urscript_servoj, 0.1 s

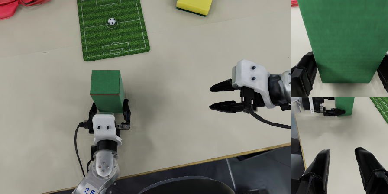R joints -51 -103 39 -13 73 19 57, 256 -150 167, 24 75 -61, 94 -33 -3, 34. L joints -19 33 -40 -10 -33 1 34, 337 73 34, 97 -19 -17, -20 -98 0, 64. Camera 103 28 672, 34 -7 -94, -20 -98 0
servoj([-0.8943, -1.7993, 0.6777, -0.2315, 1.2757, 0.3304, 0.9981]) # right
rq_move(148) # right
servoj([-0.3389, 0.5775, -0.6934, -0.1681, -0.5706, 0.0252, 0.5883]) # left
rq_move(55) # left

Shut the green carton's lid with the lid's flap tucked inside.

servoj([-0.8943, -1.7993, 0.6783, -0.2297, 1.2760, 0.3304, 0.9980]) # right
servoj([-0.3384, 0.5800, -0.6977, -0.1733, -0.5830, 0.0398, 0.5834]) # left
rq_move(165) # left
